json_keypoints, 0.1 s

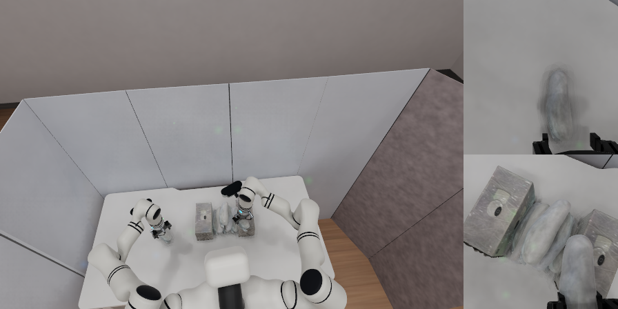R 383 -70 177, 10 6 -99, 47 -88 0, 38. L 388 316 113, 12 9 -99, 59 -81 0, 62. Camera -115 -5 1291, 63 -4 -78, -9 -100 -2
{"right": {"points": [370.8, -76.6, 296.6, 369.3, -44.5, 177.4, 396.7, -95.4, 177.3]}, "left": {"points": [373.2, 305.1, 231.7, 412.2, 282.6, 113.3, 364.0, 348.5, 113.0]}}

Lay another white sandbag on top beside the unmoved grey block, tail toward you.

{"right": {"points": [394.3, -57.3, 300.6, 407.6, -44.5, 181.6, 412.4, -63.9, 181.8]}, "left": {"points": [373.3, 305.0, 231.8, 412.5, 282.4, 113.3, 364.0, 348.5, 113.0]}}
